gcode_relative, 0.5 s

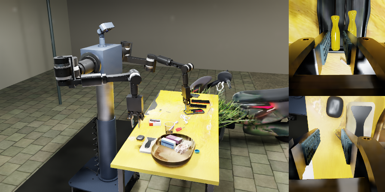R 403 -339 141, -1 13 -99, 100 9 0, 34. L 610 287 26, 12 1 -99, 53 -84 5, 20. Camera 948 -1675 863, -32 88 -34, 94 34 0

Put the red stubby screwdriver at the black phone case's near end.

T1 G91 G1 X0.0 Y0.0 Z0.0 A0.0 B0.0 C0.0 S34.8
T2 G91 G1 X-0.3 Y-19.0 Z28.5 A-1.3 B-0.9 C1.5 S21.1
